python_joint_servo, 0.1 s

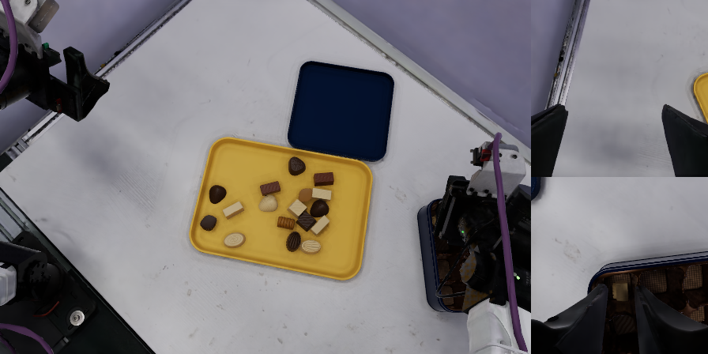R joints 15 132 109 -25 -14 -15, 553 -122 72, 56 40 -73, 58 -81 0, 24. L joints 28 58 52 -27 14 9, 293 421 223, 84 17 -51, 20 -98 0, 86. Camera 247 -6 762, 19 20 -96, 68 -73 -2
right.servo_j([0.262, 2.312, 1.907, -0.443, -0.240, -0.264])
right.gripper.move(0.024)
left.servo_j([0.487, 1.005, 0.909, -0.466, 0.245, 0.150])
left.gripper.move(0.086)

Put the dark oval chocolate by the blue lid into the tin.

right.servo_j([0.263, 2.256, 1.906, -0.448, -0.241, -0.263])
